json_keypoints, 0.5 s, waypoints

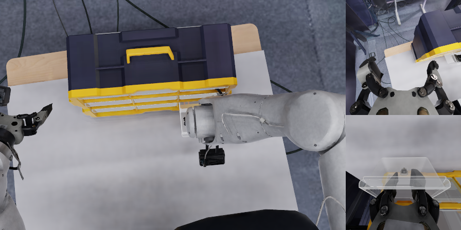R 386 -73 56, 14 0 -99, 6 100 0, 32. L 454 340 322, 77 -23 -60, -30 -95 -1, 120. Camera 222 32 1275, 15 -2 -99, -15 -99 0
{"right": {"points": [368.9, -72.0, 174.8, 384.4, -98.4, 55.9, 387.3, -46.8, 56.1]}, "left": {"points": [362.6, 367.8, 394.0, 433.5, 273.0, 321.3, 475.4, 406.8, 322.8]}}

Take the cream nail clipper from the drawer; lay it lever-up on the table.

{"right": {"points": [368.8, -72.3, 187.5, 385.2, -82.8, 68.7, 386.3, -62.9, 68.7]}}
